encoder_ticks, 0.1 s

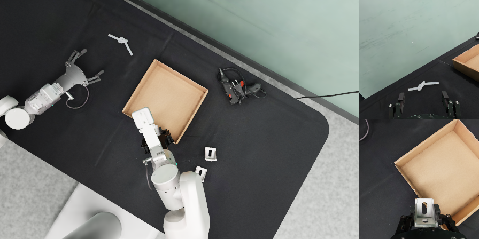R joints 51 30 -54 -91 34 68 23, 488 -46 91, 29 43 -86, 81 -59 -2, 35. L joints -11 36 26 -81 -14 -7 1, 577 232 82, 94 -30 -13, -33 -88 -35, 70. Camera 512 -116 889, 6 4 -100, 51 -86 0
2624,2389,1430,1011,2440,2822,2312,35,1928,2454,2347,1126,1893,1970,2059,70

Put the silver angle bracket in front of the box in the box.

2692,2338,1378,1104,2798,2823,1917,0,1928,2454,2347,1126,1893,1970,2059,70
